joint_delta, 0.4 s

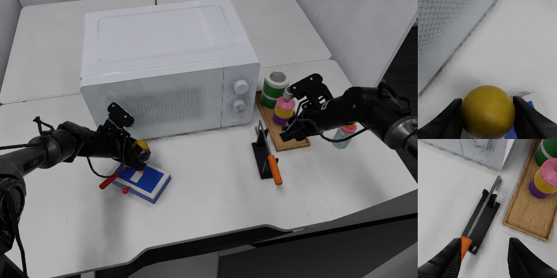R joints 3 65 -46 14 43 -26, 288 -253 202, 50 21 -84, 37 -93 0, 40. L joints -16 100 -53 -59 30 90, 356 119 114, 35 -53 -77, -82 -57 1, 42. Camera -142 37 796, 58 -12 -80, -19 -98 0

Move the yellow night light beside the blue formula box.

R500500500500500500501 L416554447490464469495
